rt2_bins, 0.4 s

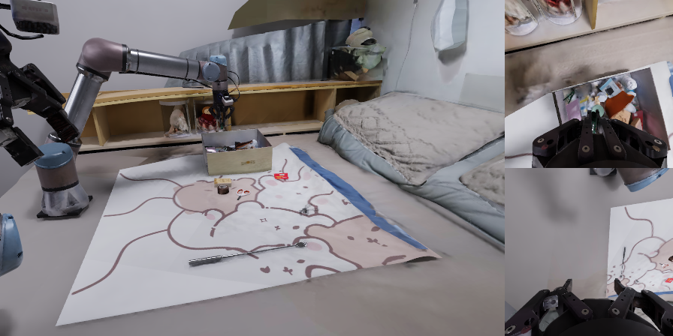R 379 -371 421, 48 0 -88, 1 100 0, 88. L 610 705 215, 3 10 -99, 99 -13 2, 11. Camera 570 -731 522, 12 93 -36, 99 -13 0

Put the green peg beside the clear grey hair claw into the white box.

0 128 128 128 128 128 128 0 129 128 128 128 128 127 255
